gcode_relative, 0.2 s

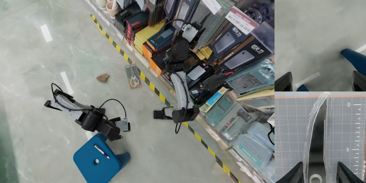R 372 -375 527, 68 -69 26, -71 -70 0, 40. L -133 14 255, -18 -42 -89, -95 -17 28, 72. Camera -108 -102 957, 31 4 -95, 5 -100 -3

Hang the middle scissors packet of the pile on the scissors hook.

T1 G91 G1 X6.9 Y-0.9 Z-3.9 A-0.3 B0.6 C0.1 S0.0
T2 G91 G1 X0.5 Y-0.2 Z0.0 A0.0 B-0.1 C0.2 S72.1
